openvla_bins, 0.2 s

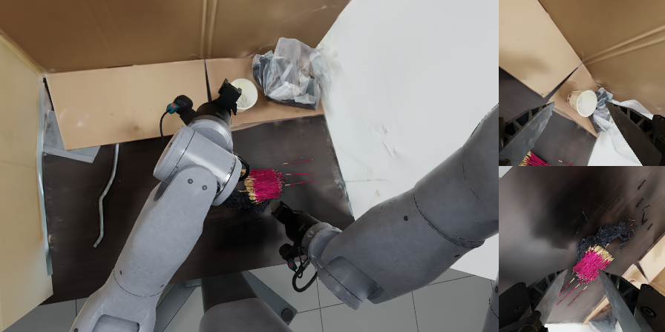R 75 109 660, -39 -26 88, -66 -59 -46, 49. L -62 -130 574, 0 -52 85, 58 -70 -43, 82. Camera 713, 21 -11 -97

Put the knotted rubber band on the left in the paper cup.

128 128 128 128 128 128 154 127 129 128 128 128 128 254
